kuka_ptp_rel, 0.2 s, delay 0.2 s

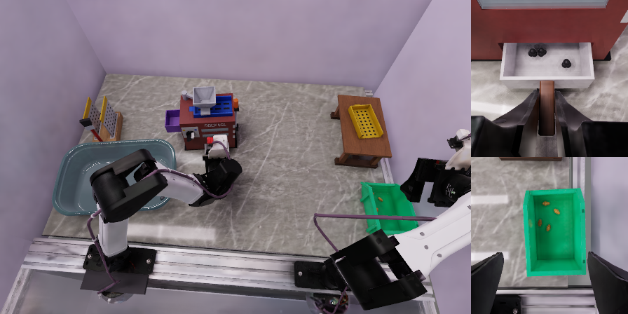R joints -61 71 77 -71 -37 -51, 191 -480 245, 70 0 -71, 0 -100 -1, 85. L joints -53 113 48 28 -56 -31, 353 55 34, 93 14 -33, 14 -99 -1, 14. Camera -104 -37 849, 49 3 -87, 7 -100 1

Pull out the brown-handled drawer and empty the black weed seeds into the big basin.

R: GRIP(86.0)
L: PTP_REL {A1 -4.74, A2 -3.46, A3 0.49, A4 -11.31, A5 -3.48, A6 -8.13}
L: GRIP(0.0)
